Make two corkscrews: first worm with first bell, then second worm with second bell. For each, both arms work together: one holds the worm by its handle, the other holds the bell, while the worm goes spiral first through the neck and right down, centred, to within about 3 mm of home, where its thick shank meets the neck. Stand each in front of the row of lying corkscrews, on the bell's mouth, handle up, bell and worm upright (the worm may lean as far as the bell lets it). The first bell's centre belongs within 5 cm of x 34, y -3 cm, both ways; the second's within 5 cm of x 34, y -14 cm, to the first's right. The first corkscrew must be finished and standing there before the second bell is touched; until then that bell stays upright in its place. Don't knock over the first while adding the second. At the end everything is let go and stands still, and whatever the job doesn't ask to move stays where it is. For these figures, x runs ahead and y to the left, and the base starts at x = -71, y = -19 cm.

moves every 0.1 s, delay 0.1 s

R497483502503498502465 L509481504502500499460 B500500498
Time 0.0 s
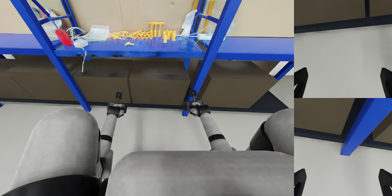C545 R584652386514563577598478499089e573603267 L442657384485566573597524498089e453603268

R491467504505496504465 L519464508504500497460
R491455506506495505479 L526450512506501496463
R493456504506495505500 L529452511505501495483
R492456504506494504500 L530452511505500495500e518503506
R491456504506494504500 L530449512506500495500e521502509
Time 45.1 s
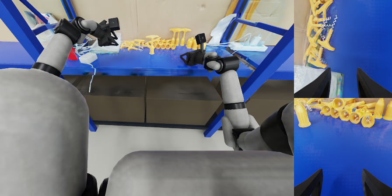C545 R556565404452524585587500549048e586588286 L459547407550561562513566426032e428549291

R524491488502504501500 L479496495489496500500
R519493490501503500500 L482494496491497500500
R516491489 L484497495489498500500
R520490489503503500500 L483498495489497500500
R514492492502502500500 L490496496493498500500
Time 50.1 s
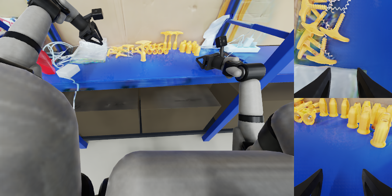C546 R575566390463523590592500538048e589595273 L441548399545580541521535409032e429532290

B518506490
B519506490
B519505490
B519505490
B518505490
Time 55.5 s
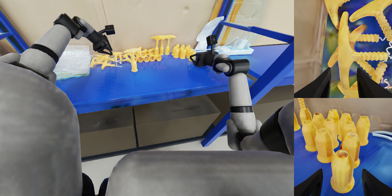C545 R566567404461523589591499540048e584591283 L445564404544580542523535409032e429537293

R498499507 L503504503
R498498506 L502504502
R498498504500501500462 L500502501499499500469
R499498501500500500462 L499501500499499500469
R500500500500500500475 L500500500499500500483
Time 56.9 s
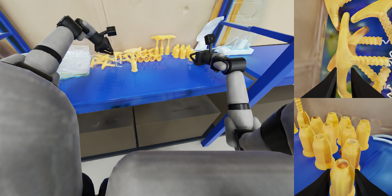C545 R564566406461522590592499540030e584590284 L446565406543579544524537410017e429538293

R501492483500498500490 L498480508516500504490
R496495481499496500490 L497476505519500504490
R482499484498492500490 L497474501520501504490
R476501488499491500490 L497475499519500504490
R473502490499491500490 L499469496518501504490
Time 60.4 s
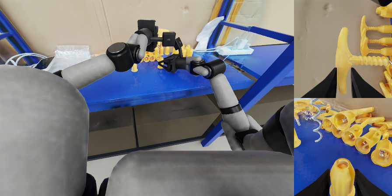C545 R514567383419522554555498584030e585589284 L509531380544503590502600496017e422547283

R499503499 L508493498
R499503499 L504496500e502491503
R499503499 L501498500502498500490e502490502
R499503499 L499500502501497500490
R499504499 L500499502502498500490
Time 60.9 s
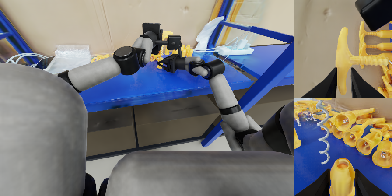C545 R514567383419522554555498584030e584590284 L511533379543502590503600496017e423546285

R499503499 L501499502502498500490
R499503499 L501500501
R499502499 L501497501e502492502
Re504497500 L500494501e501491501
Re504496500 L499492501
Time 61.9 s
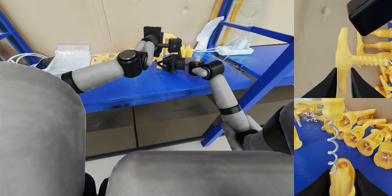C545 R513567383419521554555498584030e585590283 L513534379542501591503600498017e424545285

L500497501
L499498501
L499498500
L499498500
hold
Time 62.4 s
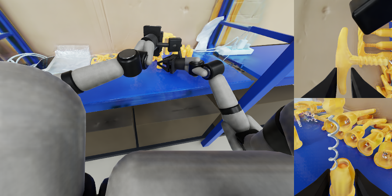C545 R513567383418521554555498584030e585589283 L512534379541500591503600498017e424545285

hold
L498500501505499501490
L496502501509499502490
L497506502506498502490
L502512501
L502509501500499501490
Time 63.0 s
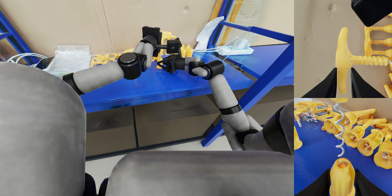C545 R513567383418521554555498584030e585589283 L511534380539493592501600507017e424546285

L502509501500498501490e504496503
L502511500e504495503
L502507500500498500490
L502506500
L503508500
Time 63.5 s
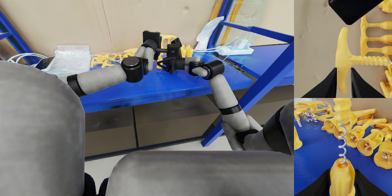C545 R513567383418521554555498584030e585589283 L511537381536493593501600507017e425546286

L502503500
L502503500
L502503499
L501503499
L501503499
L501503499
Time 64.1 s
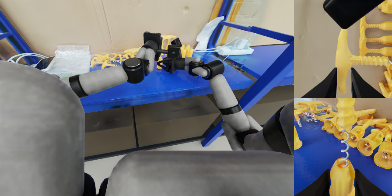C545 R513567383418521554555498584030e585589283 L511537381536492593501600508017e426546287

L501503500
L501503500
hold
hold
hold
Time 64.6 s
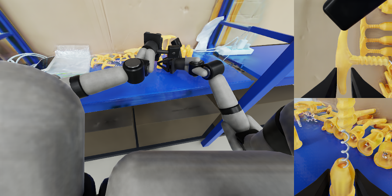C545 R513567383418521554555498584030e585589283 L511538380537493593501600508017e426547287

L499498501
L500496500
L500496500
L500505500500499500490
L501512500
L501514499500498500490
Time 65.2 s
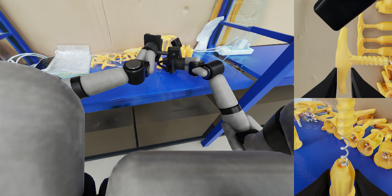C545 R513567383418521554555498584030e585589283 L512541381536494593501600507017e426547287

L500513499
L501507499
L500507500
L500508500
L500507500
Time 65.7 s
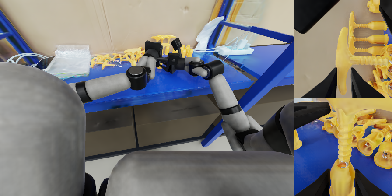C545 R513567383418521554555498584030e585589283 L511546381534494594501600506017e427550287

L500506499501499500490
L500505499
L501503499
hold
hold
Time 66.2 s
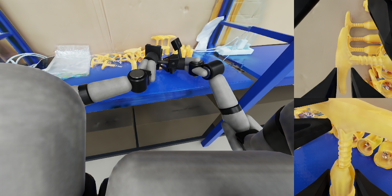C545 R513567383418521554555498584030e585589283 L512548381534494594501600506017e428552287

hold
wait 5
L499500500
L498500500
L498500500
hold
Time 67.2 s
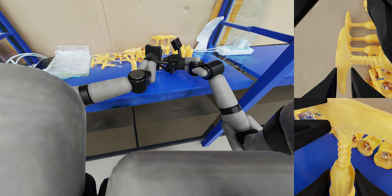C545 R513567383418521554555498584030e585589283 L512549380533493594501600507017e428552287

L499498500500500500517
L499498500500500500517
L500498500500500500514
L500498500
hold
hold
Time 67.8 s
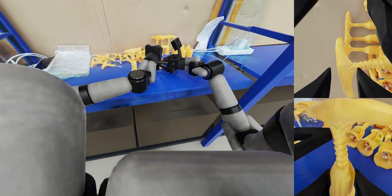C545 R513567383418521554555498584030e585589283 L512549380533493594501600507031e427552287

hold
R500500500500500499520 L496498490500500500506
R500500500500500500520 L492497479500500500506
R510495493500500500516 L490496474
R518484488 L490499477
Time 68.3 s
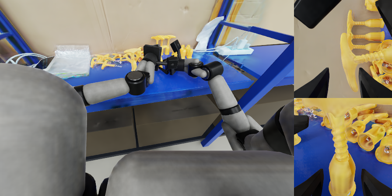C545 R514569382419523554555499583047e586589282 L509547374534493594501600507036e425550284

R520486488 L491499482
R513487489 L496500490
R510486490 L498500497
R509486492
R507488493
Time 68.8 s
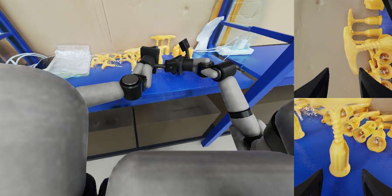C545 R522567378420523555556499583047e590590279 L507547370533493594501600507036e422548281

R505489493e509495497
R506488494e509494497
R507487496
R506485496
R503488495
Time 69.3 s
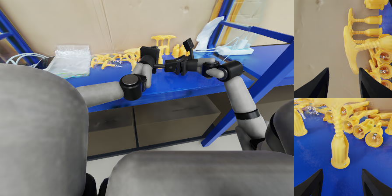C545 R525566376419524554556500583047e593589277 L507547370533493594501600507036e422548281

R502489497
R500490498
R499489498
R500489498
R500489498
R499492499
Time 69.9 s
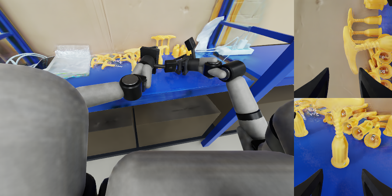C545 R526564375419523555556499583047e594589276 L507547370533493594501600507036e422548281

R498495499
R499496500
R500497500
R500498500
hold
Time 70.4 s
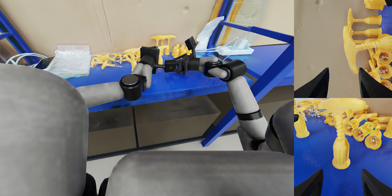C545 R526564375419523554555499583047e594589276 L507547370533493594501600507036e422548281

hold
hold
hold
hold
hold
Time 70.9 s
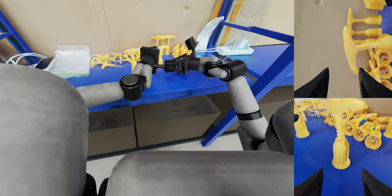C545 R526564375419523554555499583047e594589276 L507547370533493594501600507036e422548281

hold
hold
hold
hold
hold
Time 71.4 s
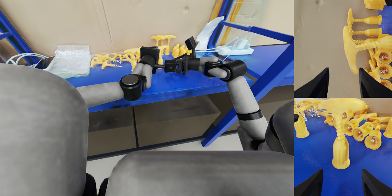C545 R526564375419523554555499583047e594589276 L507547370533493594501600507036e422548281

done
